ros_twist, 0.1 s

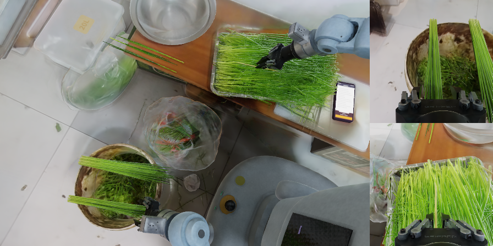R 250 -519 91, 48 11 -87, 14 -99 -4, 15. L 424 138 88, 56 14 -82, 26 -97 1, 58. Camera 311 8 1010, 10 -22 -97, -91 -42 0

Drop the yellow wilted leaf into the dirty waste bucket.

right_twist: {linear: {x: -0.004, y: -0.006, z: 0.014}, angular: {x: 0.00, y: 0.00, z: 0.00}}
right_gripper: {position: 0.015}
left_twist: {linear: {x: 0.000, y: 0.000, z: 0.000}, angular: {x: 0.00, y: 0.00, z: 0.00}}
left_gripper: {position: 0.058}
